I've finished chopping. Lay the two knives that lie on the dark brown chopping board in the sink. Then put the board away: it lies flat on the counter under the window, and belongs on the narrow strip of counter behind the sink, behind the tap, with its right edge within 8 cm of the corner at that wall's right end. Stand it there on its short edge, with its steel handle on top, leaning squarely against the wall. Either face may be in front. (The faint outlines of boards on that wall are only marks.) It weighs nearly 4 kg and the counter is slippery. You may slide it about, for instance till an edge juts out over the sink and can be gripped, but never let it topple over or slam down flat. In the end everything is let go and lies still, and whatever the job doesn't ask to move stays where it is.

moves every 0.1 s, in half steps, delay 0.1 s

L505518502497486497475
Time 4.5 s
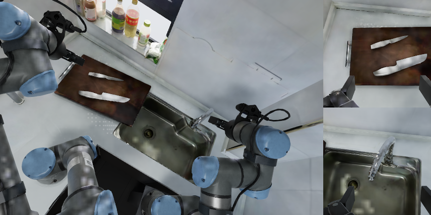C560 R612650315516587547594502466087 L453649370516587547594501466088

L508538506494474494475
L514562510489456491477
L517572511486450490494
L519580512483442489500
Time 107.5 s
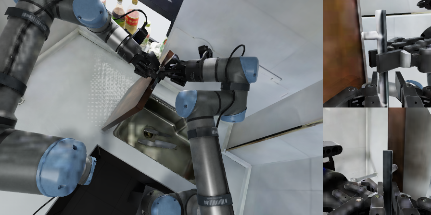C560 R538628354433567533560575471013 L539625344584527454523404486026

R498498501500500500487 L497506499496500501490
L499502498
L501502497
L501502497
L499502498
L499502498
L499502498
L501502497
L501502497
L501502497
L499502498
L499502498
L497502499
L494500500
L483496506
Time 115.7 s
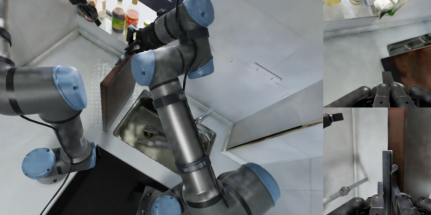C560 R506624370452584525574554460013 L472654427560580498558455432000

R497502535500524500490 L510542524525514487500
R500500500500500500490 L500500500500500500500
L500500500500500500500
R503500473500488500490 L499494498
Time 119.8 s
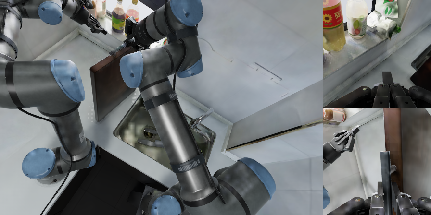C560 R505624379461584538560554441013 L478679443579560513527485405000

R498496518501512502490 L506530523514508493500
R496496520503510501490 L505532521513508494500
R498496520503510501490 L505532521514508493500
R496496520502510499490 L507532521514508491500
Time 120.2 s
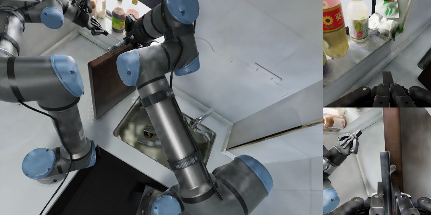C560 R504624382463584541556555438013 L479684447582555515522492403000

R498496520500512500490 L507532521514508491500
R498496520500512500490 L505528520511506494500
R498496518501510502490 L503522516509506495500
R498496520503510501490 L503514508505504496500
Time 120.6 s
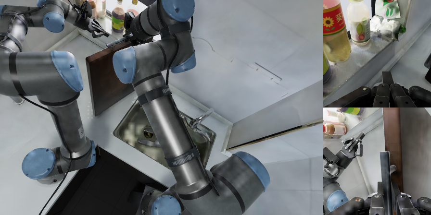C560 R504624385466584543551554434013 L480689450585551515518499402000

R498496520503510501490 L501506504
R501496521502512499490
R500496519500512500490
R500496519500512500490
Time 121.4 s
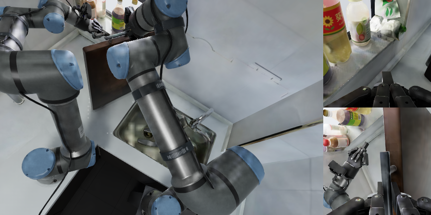C560 R504624391472583548542555428013 L480690450586549515517500401000

R501496521500512500490
R503496520502512499490
R504496518503510501490
R504496518503510501490
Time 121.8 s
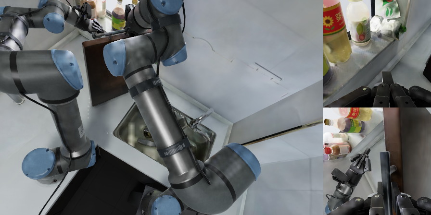C560 R504624395476583550537556426013 L480690451586549515517500401000

R505496520501510502490
R505496520500512500490
R505498520500512500490
R507498519502512499490
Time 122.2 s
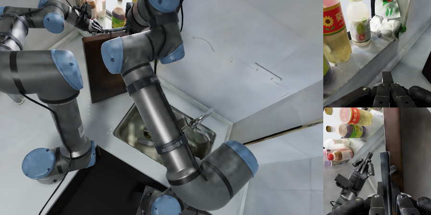C560 R504624398479583551532556423013 L480690451586549515517500401000

R506496517503510501490
R506496517503510501490
R507496519501510502490
R507496519500512500490
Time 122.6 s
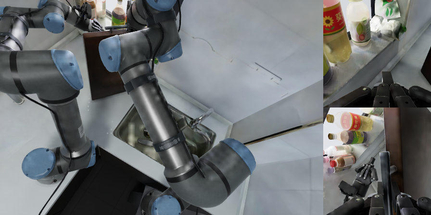C560 R505624401481582553527557422013 L480690451586549515517500401000

R508498518500512500490
R508498518502512499490
R508496516502510499490
R508496516502510499490
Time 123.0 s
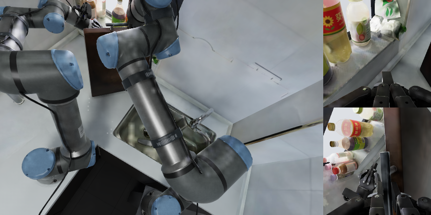C560 R506624404485582555522557421013 L480690451586549515517500401000

R508498516500510500490
R508498516501512502490
R508498516501512502490
R509500514502510499490
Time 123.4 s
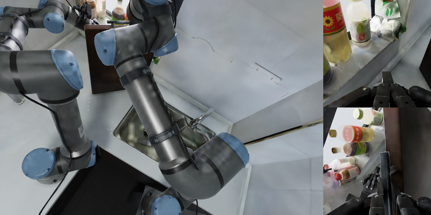C560 R507624406489582556516557419013 L480690451586549515517500401000

R506500513502508499490
R507500508
R505500507
R504502505
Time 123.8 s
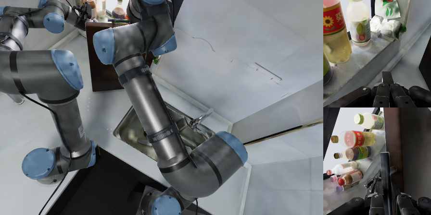C560 R507624408491582557513558419013 L480690451586549515517500401000

R504502505
R505500502
R505500502
R505502502
R505502502
R505500502
R505500502
R504500501
R504502501
R504502501
R504500501
R504500501
R505500502
R505500502500502500490
R506500506500506500490
R508498510500508500490
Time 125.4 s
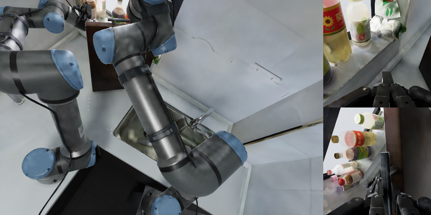C560 R508624408491582557513558419013 L480690451586549515517500401000

R507498514499510498490
R505498515500508500490
R508498516500510500490
R507498514500510500490
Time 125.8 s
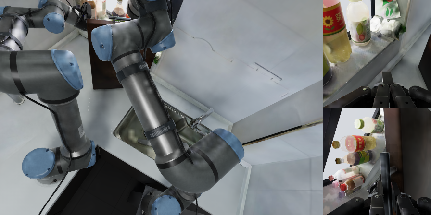C560 R508624411494582557508557419013 L480690451586549515517500401000

R510498518500512500490
R510498516502512499490
R510498516502512499490
R512498515502512499490
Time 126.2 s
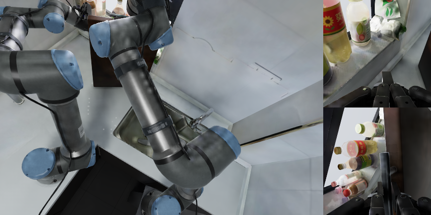C560 R510624413499582558503558418013 L480690451586549515517500401000

R510498516500512500490
R512498515501512502490
R512498517500512500490
R514498516502510499490
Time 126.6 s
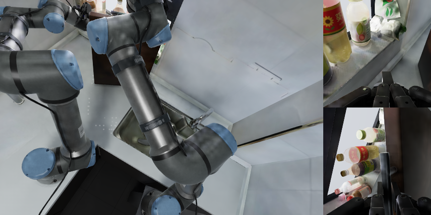C560 R511624416502582558497558419013 L480690451586549515517500401000

R517498517502510499490
R516498516502512499490
R516498516500512500490
R516498516500512500490
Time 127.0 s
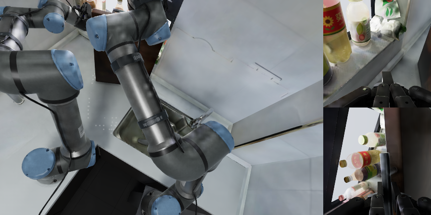C560 R513624419507581558492558419013 L480690451586549515517500401000

R515498514501510502490
R520498514502512499490
R520498514502512499490
R520496514502512499490
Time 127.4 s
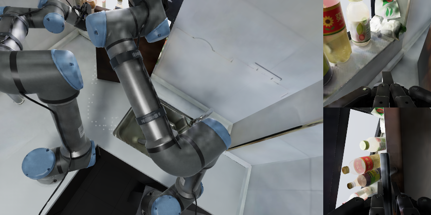C560 R515624421511581558487559420013 L480690451586549515517500401000

R518498515502512499490
R520498514500512500490
R520496514502512499490
R522498514500512500490
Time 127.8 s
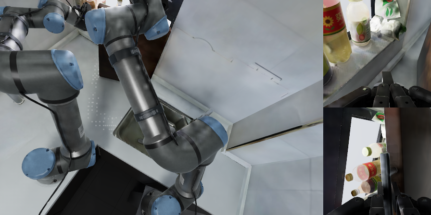C560 R517624423515581557481559422013 L480690451586549515517500401000

R521496512502512499490
R521498512500512500490
R523496511502510499490
R524496513502510499490
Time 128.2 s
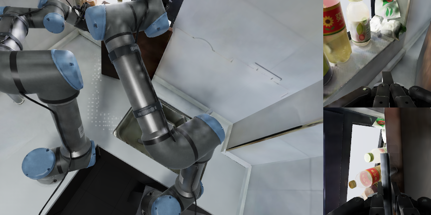C560 R520624425519580556476559423013 L480690451586549515517500401000

R523496511502510499490
R523496511501512502490
R524496509500512500490 L501512502
R525496510502512499490 L503526503
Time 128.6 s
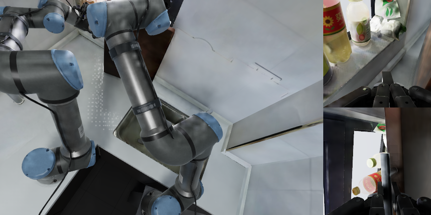C560 R524624427522580555471560425013 L480690451586549515517500401000

R524496509502512499490 L503546503
R525496510502512499490 L505556502
R526496508500512500490 L506562504
R526496508500512500490 L508560504
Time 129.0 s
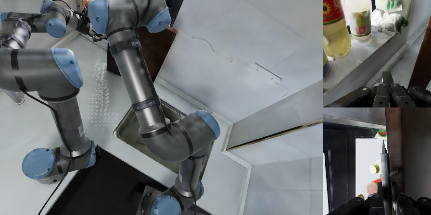C560 R527624429526580554466560428013 L480699452586549515517500401000

R526496508501512502490 L508560504
R526496508502512499490 L508560504
R525498506502510499490 L508562504
R527498505500510500490 L508562504
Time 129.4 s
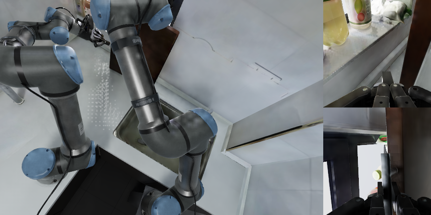C560 R531624430530580552461560430013 L481710452586549515517500401000

R525500504500510500490 L508560504
R520500504500510500490 L506560504
R513500502 L505550502
R511500502 L505542502
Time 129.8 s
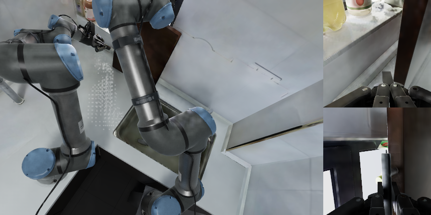C560 R534624430533580551458560432013 L482721453586549515517500401000

R509500501 L504522501
R507500502 L504510499
R504500501
R504500501
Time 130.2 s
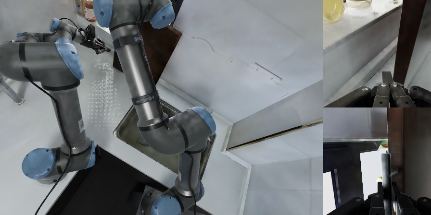C560 R534624431533580551458560433013 L483723453586549515517500401000

R504500501
R506500500
R506500500
R504500501
R504500499
R506500498
R504500499
R504500499
R504500499
R504500501
R504500501500502500514 L508502499
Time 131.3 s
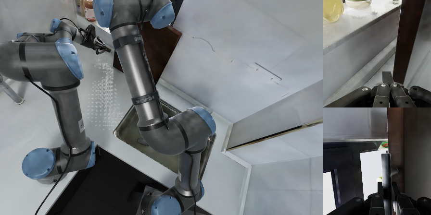C560 R534624430533580551458560433013 L483723453586549515517500401000

R504500501500502500506 L518504498
R504500499500500500506 L528506496
L532508495
R502502499500490500500 L532508493
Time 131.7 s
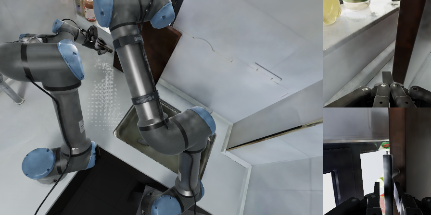C560 R534624430533580551458560432019 L487724453586549515517500401000

R501500497500482500500 L527508493
R501500496500484500500 L519506493
R499500496498494501500 L513504495
L508502497
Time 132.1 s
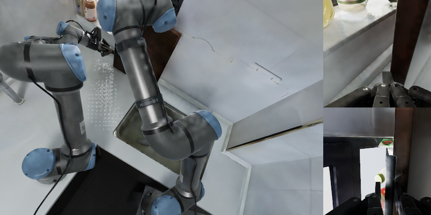C560 R534624430529580553463560429019 L490724452586549515517500401000

L508502497
L506502498
L504502499
hold
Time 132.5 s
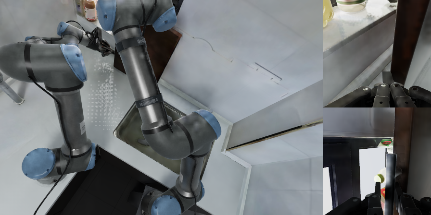C560 R534624430529580553463560429019 L491724452586549515517500401000

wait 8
L505502496
R500498500 L508502493
R499498496 L514502487
R498500494 L521502480
R498500494 L526502478
R497498497 L531502481
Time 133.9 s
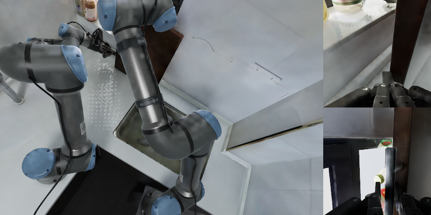C560 R535624430529580552463560429019 L494724449586549515517500401000

R501500496 L532500483
R506500494 L530500483
R515500488 L530500483
R523500486 L533502484
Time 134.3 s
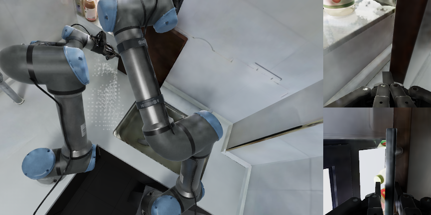C560 R536624429529580553463560429019 L499724446586549515517500401000

R528498482 L532502483
R528500484 L530502483
R528500484 L530500483
R528498484 L531500485
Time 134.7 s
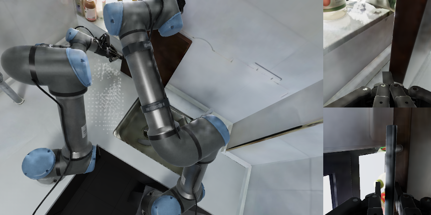C560 R541624426529580553463560429019 L504724444586549515517500401000

R528498484 L532500483
R528498484 L530500483
R528498484 L530500483
R528498482 L530502483
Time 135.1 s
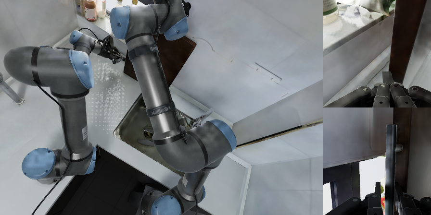C560 R546624423529580552463560429019 L509724441586549515517500401000

R528498484 L530502483
R528498484 L530502483
R528498484 L530500483
R528498482 L530500483
